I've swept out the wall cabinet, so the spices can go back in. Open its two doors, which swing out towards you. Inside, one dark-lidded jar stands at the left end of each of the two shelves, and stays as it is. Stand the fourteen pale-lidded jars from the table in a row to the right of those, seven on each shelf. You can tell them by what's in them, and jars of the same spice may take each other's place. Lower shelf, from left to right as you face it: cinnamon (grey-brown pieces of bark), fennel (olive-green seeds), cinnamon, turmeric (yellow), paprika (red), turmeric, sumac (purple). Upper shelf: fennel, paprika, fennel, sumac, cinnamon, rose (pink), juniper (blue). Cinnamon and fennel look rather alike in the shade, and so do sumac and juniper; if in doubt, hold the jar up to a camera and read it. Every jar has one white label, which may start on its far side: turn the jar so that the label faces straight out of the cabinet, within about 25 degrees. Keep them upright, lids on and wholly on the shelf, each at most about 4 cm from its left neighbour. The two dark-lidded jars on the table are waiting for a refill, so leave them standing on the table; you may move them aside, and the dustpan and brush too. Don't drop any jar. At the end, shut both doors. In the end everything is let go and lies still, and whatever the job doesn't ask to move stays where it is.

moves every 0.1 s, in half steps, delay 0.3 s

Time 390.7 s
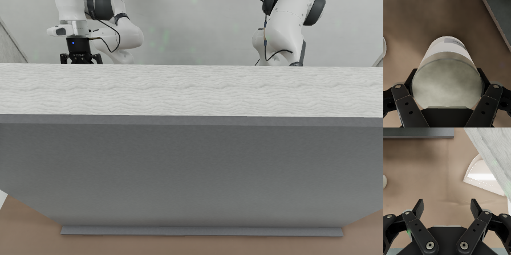C552 R398653420500588453400500501087e393604571 L544698365499600500434500425078e596597468

L510480496500612498490
L510482494500612500490
L510482492498614500490
L510484492498614500490
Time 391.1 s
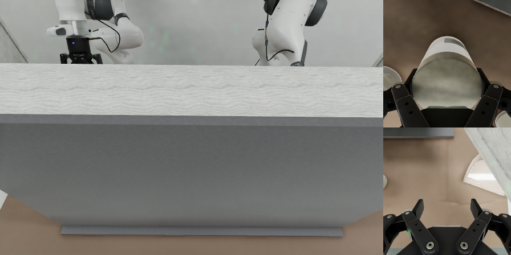C552 R398653420500588453400500501087e393604571 L544698365500600500403500474078e597597468

L510484492498614500490
L510486492498614500490
L510486492498612498490
L510486492498606498490
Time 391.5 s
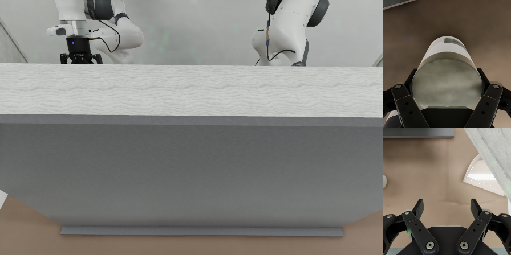C552 R398653420500588453400500501087e393604571 L544697366499600501405499532078e599597467

L508486494498602498490
L508484494500590500490
L510484494500578500490
L510484492498562500490
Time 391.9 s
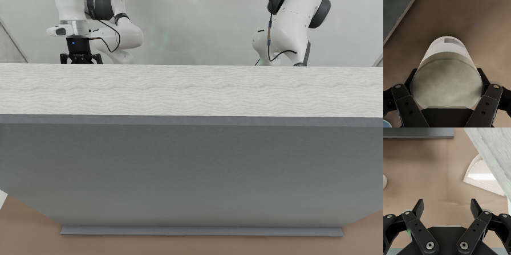C552 R398653420500588453400500501087e393604571 L544697365500600500438500578078e600598466

L510484492498548498490
L510484492498532498490
L508484492498518500490
L510484492498510500490
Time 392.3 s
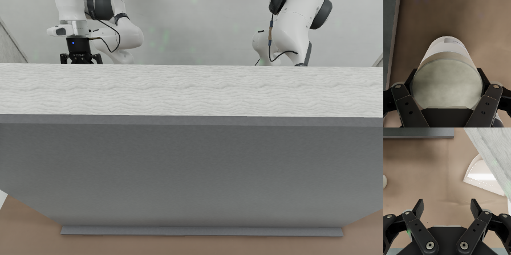C552 R398653420500588453400500501087e393604571 L544697366500600501475499597078e601598466

L510484492498506500490
L510484492
L510486492
L508486494
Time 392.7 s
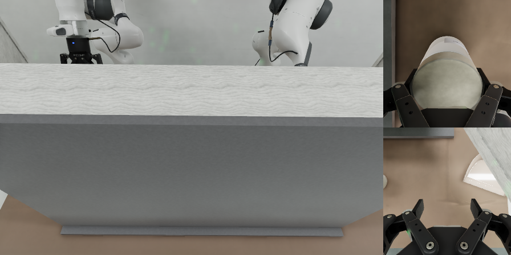C552 R398653420500588453400500501087e393604571 L544697366500600501480499598078e602598466

L506486494
L504488498
L502492500
L502494504
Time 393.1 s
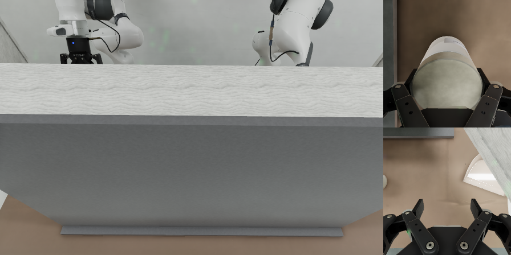C552 R398653420500588453400500501087e393604571 L545697365500600500482500598078e602598466

L502496504
L502498504
L502498502
hold
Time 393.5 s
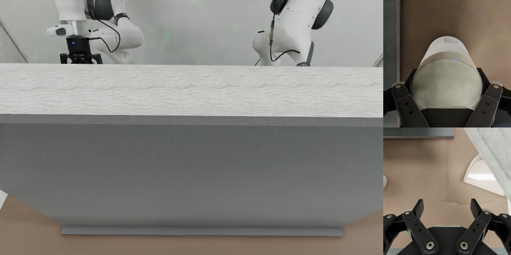C552 R398653420500588453400500501087e393604571 L545696364499600500483500598078e602598466

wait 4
L500502502500510500490
L500504502500520500490
L500506502500540500490
L500510502500552500490
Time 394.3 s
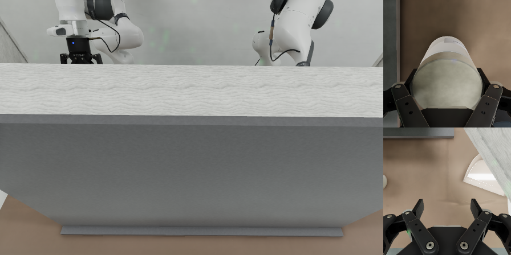C552 R398653420500588453400500501087e393604571 L545695364500600500483500599078e602597466

L500514502500570500490
L500518502502580500490
L500518500502580500490
L498520498502574502490
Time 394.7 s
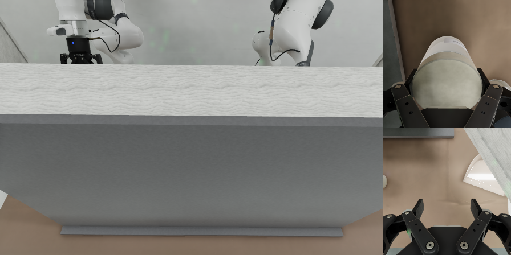C552 R398653420500588453400500501087e393604571 L546695365500600499508501600078e603597466

L494520498502560502490
L492522496502548504490
L490524494502530504490
L490526494502516504490
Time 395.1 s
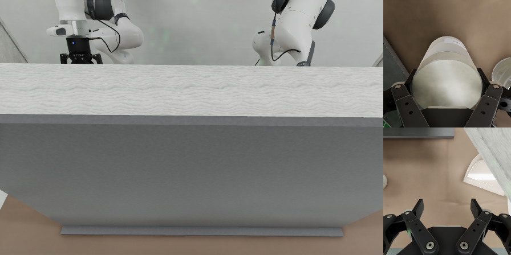C552 R398653420500588453400500501087e393604571 L547696365502600500546500589078e604597466

L490526492500508504490
L490528492
L490524490
L488520488
